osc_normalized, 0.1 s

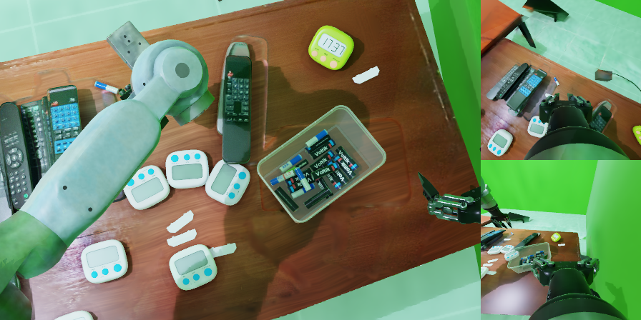R 423 -325 168, 79 23 -56, 28 -96 -1, 103. L 616 146 103, 33 23 -92, 58 -81 0, 28. Camera 175 22 1219, 26 -3 -97, -10 -99 0

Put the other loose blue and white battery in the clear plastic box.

[0.000, 0.000, 0.000, 0.000, 0.000, 0.000, -1.00, 0.044, 0.068, -0.040, 0.000, 0.005, 0.043, 0.46]
